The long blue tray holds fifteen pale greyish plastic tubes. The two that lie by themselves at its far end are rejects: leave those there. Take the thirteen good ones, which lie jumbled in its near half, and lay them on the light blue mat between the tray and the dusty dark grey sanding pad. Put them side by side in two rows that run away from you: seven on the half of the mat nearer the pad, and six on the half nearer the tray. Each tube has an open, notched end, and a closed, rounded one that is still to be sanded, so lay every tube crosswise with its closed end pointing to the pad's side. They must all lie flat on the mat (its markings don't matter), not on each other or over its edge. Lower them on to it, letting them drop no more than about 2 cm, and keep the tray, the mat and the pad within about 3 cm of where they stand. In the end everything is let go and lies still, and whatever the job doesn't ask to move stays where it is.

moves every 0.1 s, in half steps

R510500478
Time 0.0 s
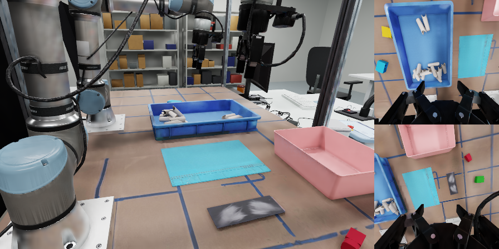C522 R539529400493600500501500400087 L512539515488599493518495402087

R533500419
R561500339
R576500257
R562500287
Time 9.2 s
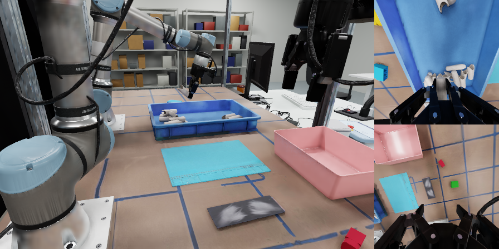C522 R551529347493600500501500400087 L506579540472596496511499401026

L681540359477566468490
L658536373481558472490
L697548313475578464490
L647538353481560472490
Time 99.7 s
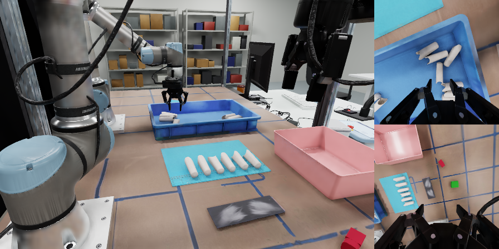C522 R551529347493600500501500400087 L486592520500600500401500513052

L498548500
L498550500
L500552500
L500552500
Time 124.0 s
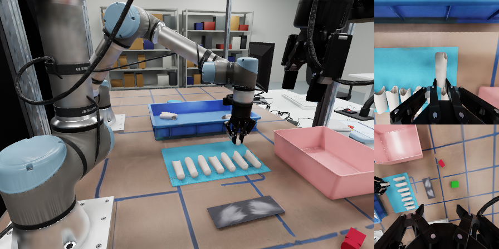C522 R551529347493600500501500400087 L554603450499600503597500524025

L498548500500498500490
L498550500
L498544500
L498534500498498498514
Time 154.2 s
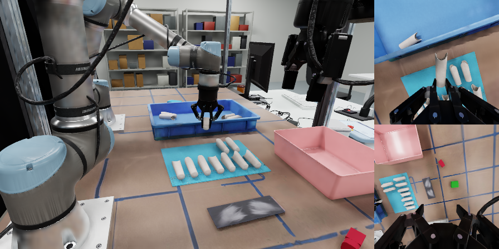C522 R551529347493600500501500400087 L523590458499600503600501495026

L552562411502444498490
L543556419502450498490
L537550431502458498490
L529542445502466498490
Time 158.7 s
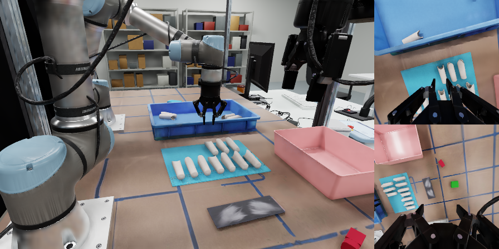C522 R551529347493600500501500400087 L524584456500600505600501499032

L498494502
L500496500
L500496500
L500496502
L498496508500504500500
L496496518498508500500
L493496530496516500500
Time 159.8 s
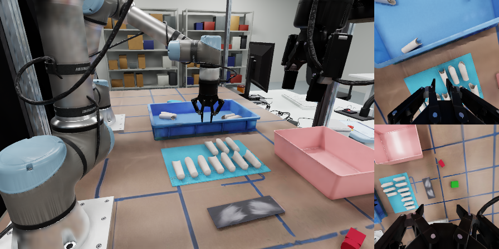C522 R551529347493600500501500400087 L522584462499600502599501488032

L475498582486544500500
L470498587486548498500
L466500591484552496500
L462500593484556494500
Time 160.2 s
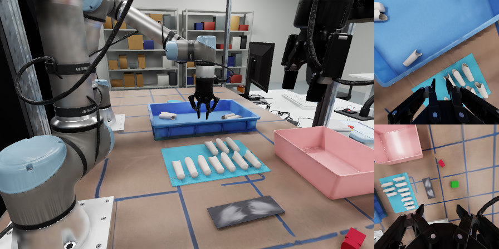C522 R551529347493600500501500400087 L519584474499600496594499467032

L458502593484558492500
L456504591484560490500
L452504587484560488500
L451506583484560486500
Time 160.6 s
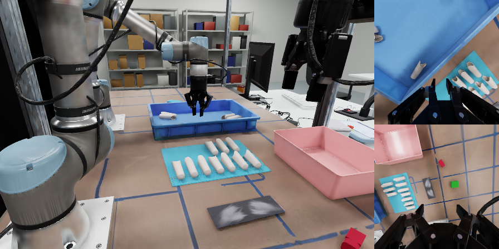C522 R551529347493600500501500400087 L513585485501599489583493445032

L449506579484558484500
L449506575486558482500
L449506569486556482500
L451506563488554480500
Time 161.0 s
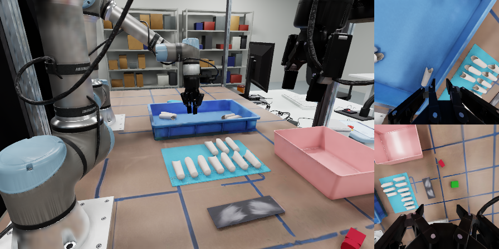C522 R551529347493600500501500400087 L508586493503599483569485429032

L453506555490550480500
L457506547492546480500
L461506541494542482500
L465506535494536484500
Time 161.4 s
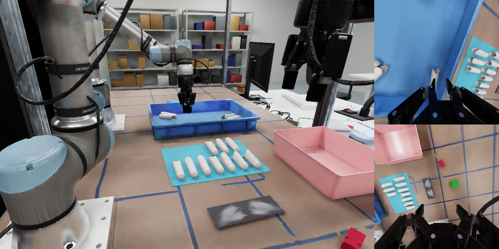C522 R551529347493600500501500400087 L502587500508597478550477417032

L469506529496530486500
L476504522496524488500
L484502516498518490500
L490500510498512492500
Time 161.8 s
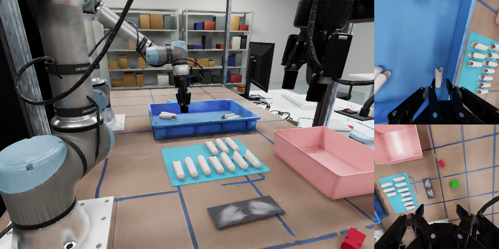C522 R551529347493600500501500400087 L499588503510596475540474412032

L494498506500506496500
L498498502
hold
hold
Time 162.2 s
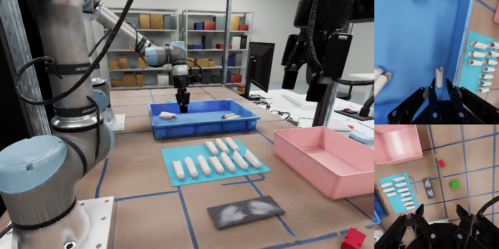C522 R551529347493600500501500400087 L498588504510596475538473411032

hold
L502508496
L502520494
L502532490
L502542488
L502546488
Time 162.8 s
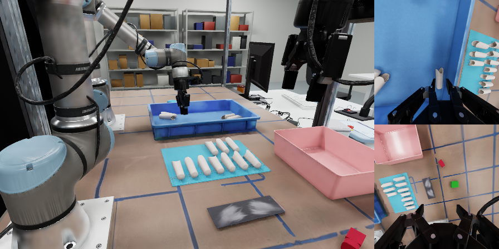C522 R551529347493600500501500400087 L499591503511596475537473411032

L502538490
L502540490
L502540488
L504544488
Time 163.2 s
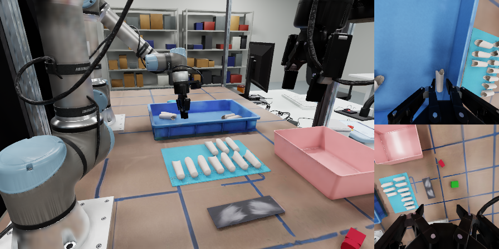C522 R551529347493600500501500400087 L499596502511596475537473411032

L504546486
L504546488
L504546488
L504546488
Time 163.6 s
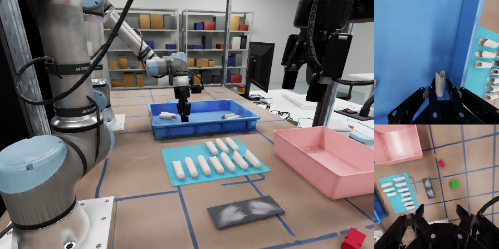C522 R551529347493600500501500400087 L500601501511596475537473411032

L504548486
L504548486
L504546486
L502536490500500500468
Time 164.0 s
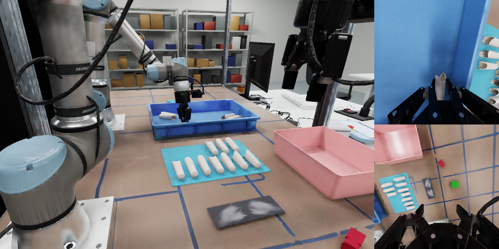C522 R551529347493600500501500400087 L500607499511596475537473411032

L500524494500500500468
L500514496500500500468
L498508498
L492502500498500500470
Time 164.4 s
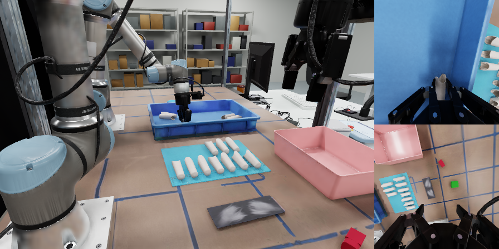C522 R551529347493600500501500400087 L501608499511596475537473411030

L492502500498500502470
L492502500498500502470
L492502500
L492502500
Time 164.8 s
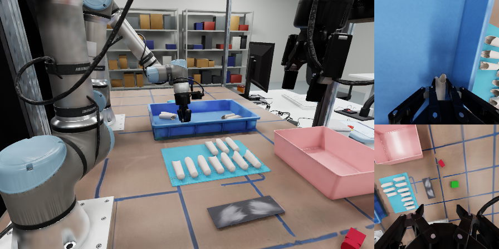C522 R551529347493600500501500400087 L500608499511596475537472411030

L494502500
L494502500
L492468508
L488434516
L488410524
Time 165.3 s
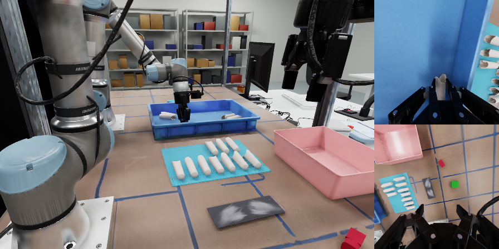C522 R551529347493600500501500400087 L499605499510596474538472412030

L490394528
L489390530
L489390530
L500382496500484498490
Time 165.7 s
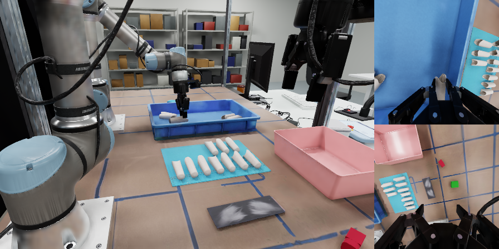C522 R551529347493600500501500400087 L498593503510596474538472412030

L513376462500468498490
L523370432500452500490
L532366411500444500490
L525396426500454500490
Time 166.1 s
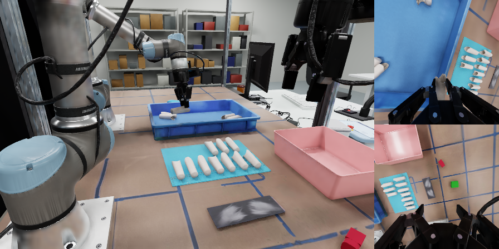C522 R551529347493600500501500400087 L500578496515596477552473419030

L519428446500468500490
L511458468500482500490
L504478484500490500490
L502488492
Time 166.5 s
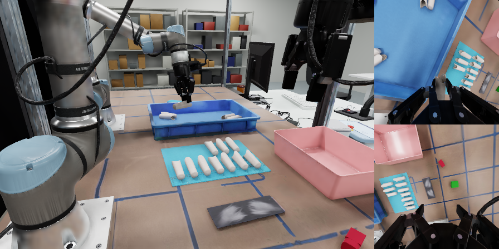C522 R551529347493600500501500400087 L502572491517596478560473425030

L500492496
L500494498
L500496498
hold
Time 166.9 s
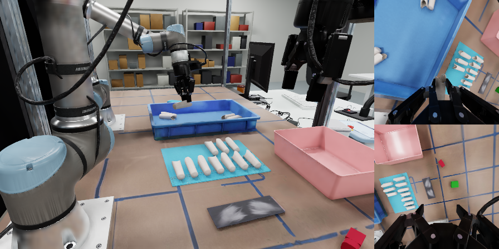C522 R551529347493600500501500400087 L502571491517596479561473425030

hold
L502498498
L504500496500496502490
L508504492500490504490
L512510486500482508490
L516516478500474512490
L520522472500466514490
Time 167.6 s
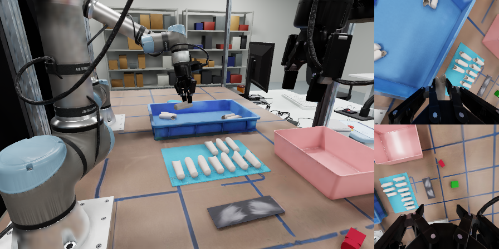C522 R551529347493600500501500400087 L503572490516597480566474430030

L523526464500460516490
L527532458502454518490
L529536451502448520490
L531542447504444522490
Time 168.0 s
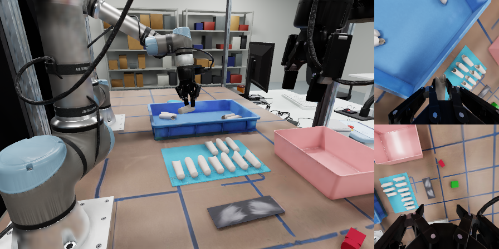C522 R551529347493600500501500400087 L506575485512598482580480443030

L531546441506440522490
L531550437506436520490
L529554431508434520490
L529556429510434518490
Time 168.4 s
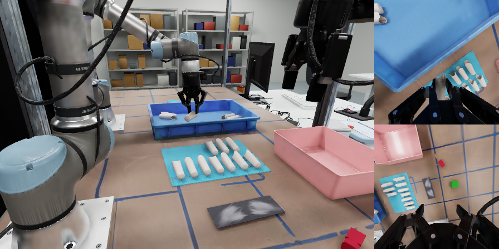C522 R551529347493600500501500400087 L509581478507599487593489465030

L527558426510434516490
L525560424512436514490
L521560426512438512490
L519560428512440512490
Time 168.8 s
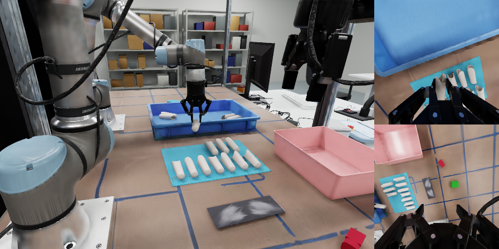C522 R551529347493600500501500400087 L512588469503600493600496491030

L515558430512444510490
L513554436512448508490
L509548442510454506490
L507542450510462504490
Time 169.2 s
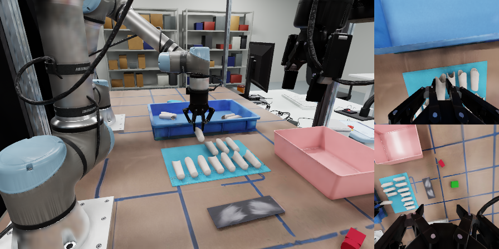C522 R551529347493600500501500400087 L514594461501600498599500513030

L505534460508470502490
L503526470506478502490
L502518480504486500490
L502510488502492500490
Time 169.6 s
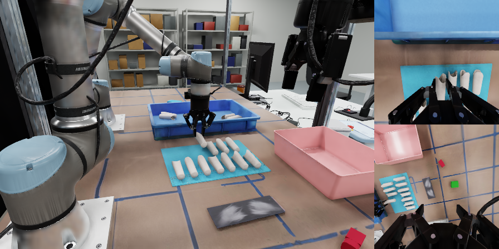C522 R551529347493600500501500400087 L514598457500600501597500524030

L502506494
L502504498
hold
hold
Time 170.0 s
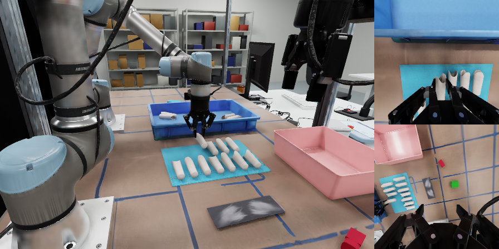C522 R551529347493600500501500400087 L515598457500600501597500525030

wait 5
L500510500
L500522500
L500534500
L498544500
L498548500
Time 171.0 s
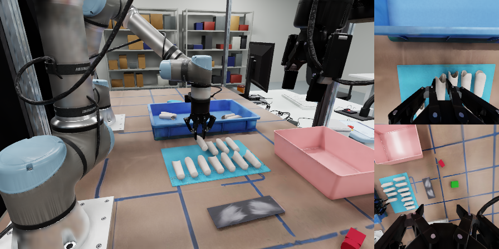C522 R551529347493600500501500400087 L515602456500600501597500525030

L498550500
L498548500
L498536502498500500514
L498524502498500500506
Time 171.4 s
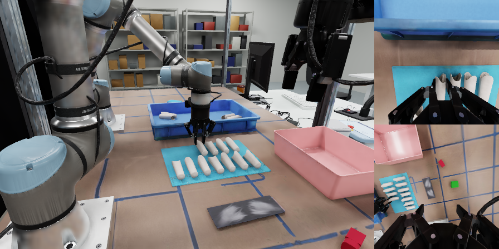C522 R551529347493600500501500400087 L515607456500600501597499525030

L498514502498500500506
L498508500500500502506
L498504500
hold
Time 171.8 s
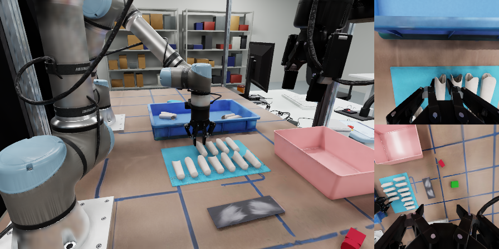C522 R551529347493600500501500400087 L515608457500600501597500525035

hold
hold
hold
hold
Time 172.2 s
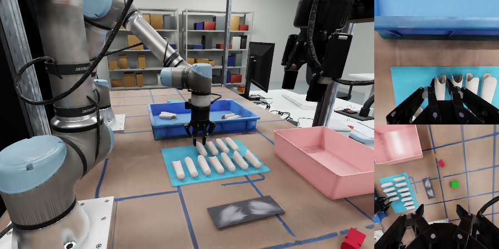C522 R551529347493600500501500400087 L515608457499600501597500525035

hold
hold
hold
L498462500
L500424500
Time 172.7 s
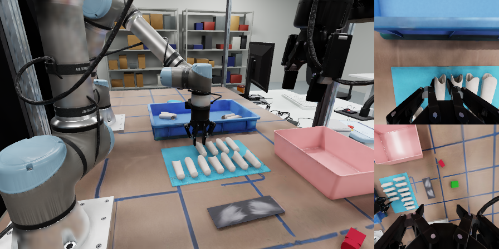C522 R551529347493600500501500400087 L515608457499600501597501525035

L492390524
L483368548
L473360574500500498520
L466358595500500498520
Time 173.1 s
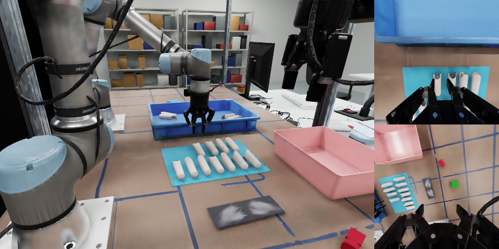C522 R551529347493600500501500400087 L513593461499600501597500525035

L471392579500500498520
L477428558500500500520
L485458534500500500508
L492480518
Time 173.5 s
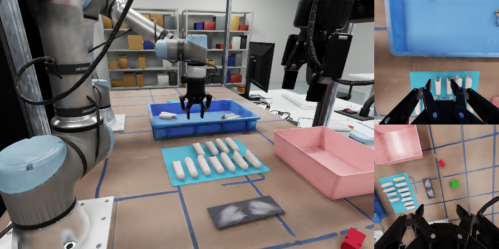C522 R551529347493600500501500400087 L510583468500600501597500525056

L496490510
L498496506
L498498504
hold
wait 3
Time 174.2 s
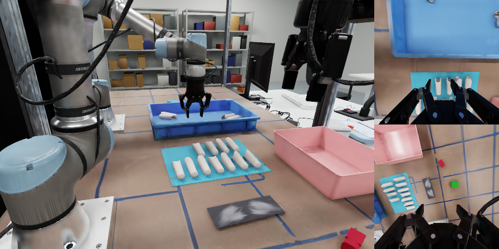C522 R551529347493600500501500400087 L510582470500600501597500525056

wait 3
L504500512500496500500
L507500550500482498500
L508502606502464496500
L507504672504440494500
L496506736508416494500
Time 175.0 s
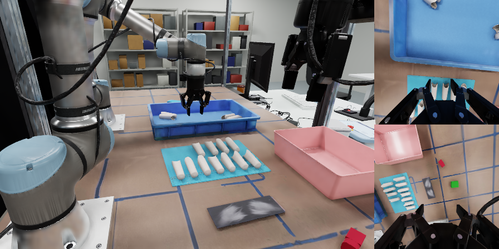C522 R551529347493600500501500400087 L511582481501600502593499537056

L477510788510396492500
L474508736508414494500
L449512757510402494500
L421514771510392492500
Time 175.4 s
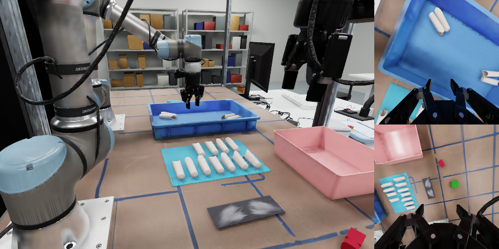C522 R551529347493600500501500400087 L508583512502600506571494570056

L430512717508414494500
L402516734510402494500
L378518734512394494500
L397516684510416494500
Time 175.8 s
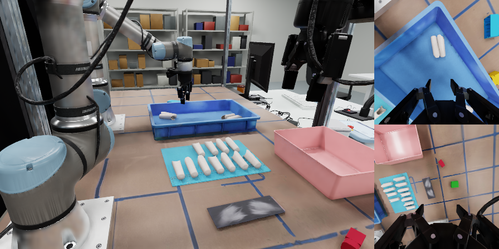C522 R551529347493600500501500400087 L497585540501599511537489592056

L377518684510408494500
L365518670510408494500
L357520659510408494500
L366518638510416496500
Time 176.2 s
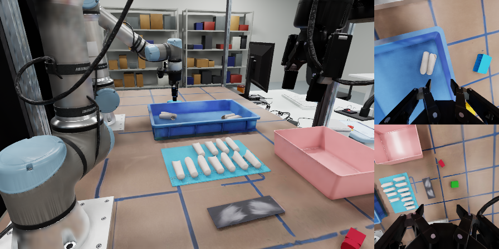C522 R551529347493600500501500400087 L482587562499599515500485599056

L392514602508436496500
L427510565506456498500
L455506535504474498500
L476504518502486500500
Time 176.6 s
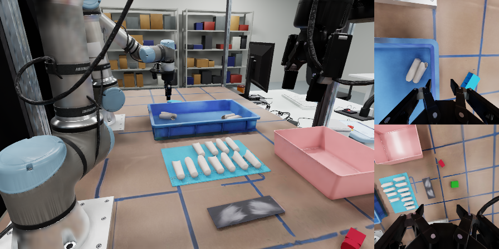C522 R551529347493600500501500400087 L472588571496598517479482596056

L488502508500494500500
L494502504
hold
hold
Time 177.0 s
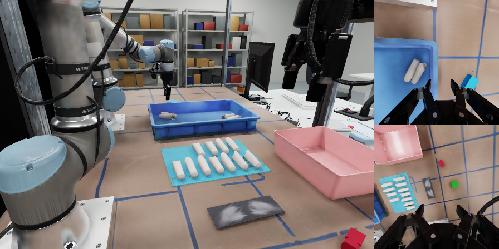C522 R551529347493600500501500400087 L471588572496598517477482596056

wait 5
L500512500
L500524502
L500534504
L500542506
L500546506
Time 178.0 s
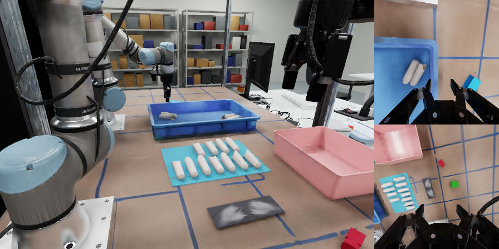C522 R551529347493600500501500400087 L470591572496598517477482596056

L500546504
L500546504
L500542502
L500540502
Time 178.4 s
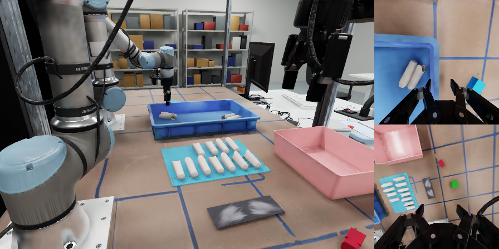C522 R551529347493600500501500400087 L470597573496598517477482596056

L502536502
L502530502
L502528502
L500524502
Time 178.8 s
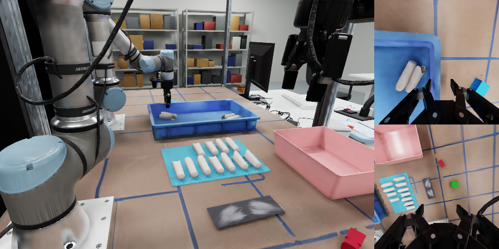C522 R551529347493600500501500400087 L470601573496598517477482596056

L500524502
L500522502
L500520502
L500518502
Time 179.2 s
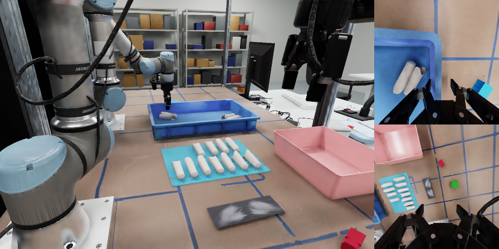C522 R551529347493600500501500400087 L470604573496598517477482596056

L500516502
L502516502
L502514502
L502512502
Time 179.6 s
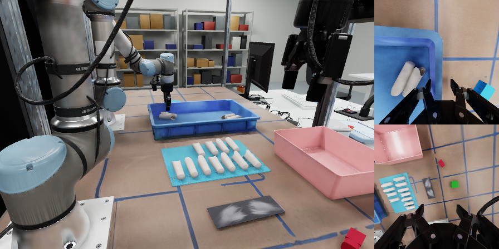C522 R551529347493600500501500400087 L470605573496598517477482596056

L500512502
L500510502
L500510500
L500510500
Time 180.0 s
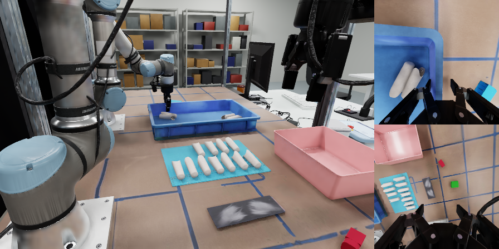C522 R551529347493600500501500400087 L470607573496598517477482596056

L500508500
L502508502
L502508502
L502508502
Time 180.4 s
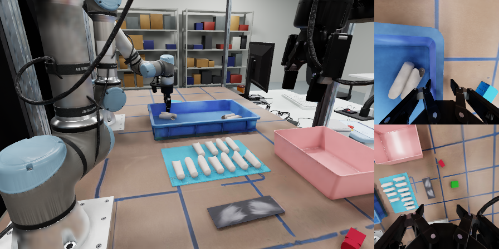C522 R551529347493600500501500400087 L470608573496598517477483596056

L500508502
L500510502
L500508502
L500506502
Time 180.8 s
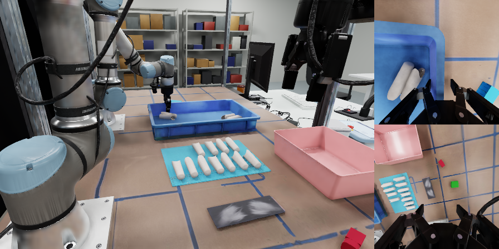C522 R551529347493600500501500400087 L470609573496598517477483596056

L500504502
hold
hold
hold
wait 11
